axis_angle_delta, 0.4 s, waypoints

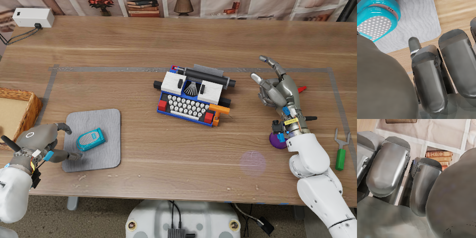R 624 -195 180, 45 89 7, -84 39 38, 95, tips -78 -111 229, -76 -226 228, -30 -138 134, -6 -138 134, 8 -149 123. L 436 339 68, 8 -13 -99, 84 54 -1, 71, tips -75 125 222, -76 211 223, -35 150 122, -17 156 123, 5 158 114. Camera 182 13 778, 44 1 -90, 1 -100 -1

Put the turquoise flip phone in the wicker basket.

left position: -1.2 -4.4 -0.9; rotation: -0.60 -0.53 -0.61 4.6; gripper: 7.4; thumb: 0.0 0.0 0.0; index: 0.0 0.0 0.0
